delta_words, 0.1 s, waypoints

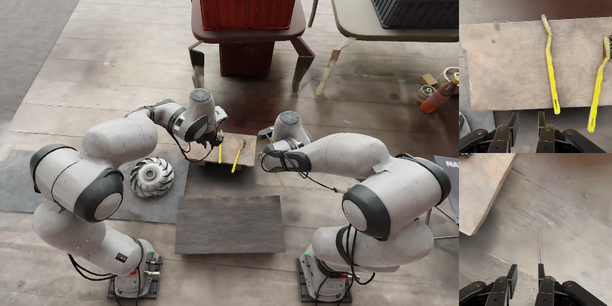R 195 1084 506, 0 100 0, 92 0 39, 30. L -103 1021 557, 0 100 1, 98 0 -18, 28. Camera 1210, -1 89 46, 100 1 0

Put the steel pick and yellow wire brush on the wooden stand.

R right 28 down 14 near 12 ccw 2 open 1 L right 50 away 5 tipaway 0 open 1
